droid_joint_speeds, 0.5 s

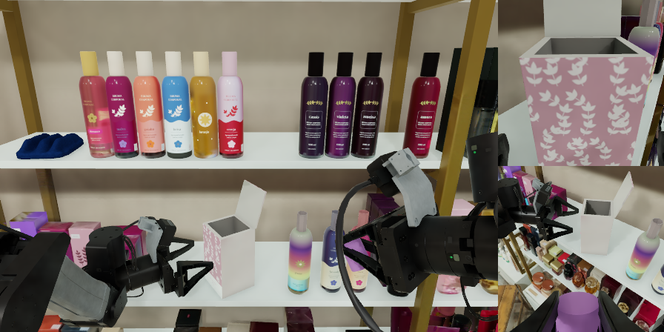R joints 4 50 72 -49 -33 -15, 239 -141 279, 71 60 -38, 64 -77 -1, 26. L joints -1 115 61 53 58 0, 485 97 98, 51 -86 -1, -86 -51 2, 97. Camera -124 -7 498, 95 -1 -32, -1 -100 0

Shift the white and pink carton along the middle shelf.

[0.00, 0.00, 0.00, 0.00, 0.00, 0.00, 1.00, -0.12, 0.12, 0.10, 0.02, -0.12, 0.00, 0.00]
